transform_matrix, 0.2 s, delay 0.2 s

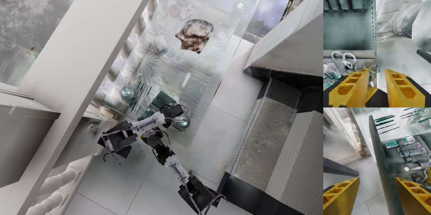R 178 160 15, 29 67 -68, 92 -39 1, 66. L 276 108 16, -9 2 -100, -19 -98 0, 28. Camera 226 88 1043, 12 6 -99, 46 -89 0
right matrix: 0.261 0.920 0.293 0.178 0.632 -0.392 0.668 0.160 0.729 0.011 -0.684 0.015; gripper: 0.066
left matrix: 0.979 -0.187 -0.086 0.276 -0.186 -0.982 0.016 0.108 -0.087 0.000 -0.996 0.016; gripper: 0.028

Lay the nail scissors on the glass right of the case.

right matrix: 0.283 0.919 0.275 0.171 0.660 -0.395 0.639 0.143 0.695 0.001 -0.719 -0.009
left matrix: 0.979 -0.174 -0.107 0.275 -0.171 -0.985 0.031 0.116 -0.111 -0.012 -0.994 0.008; gripper: 0.012
